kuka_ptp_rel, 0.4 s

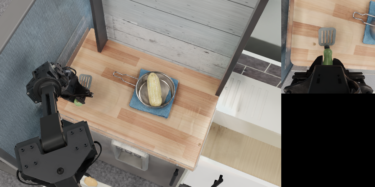R joints 44 8 30 -18 53 41, 231 165 63, 16 -19 -97, 20 -95 22, 22. Camera -17 -105 850, 37 16 -92, 39 -92 0

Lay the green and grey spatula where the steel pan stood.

PTP_REL {A1 0.23, A2 6.10, A3 0.69, A4 -1.41, A5 -5.96, A6 2.79}
GRIP(0.0)
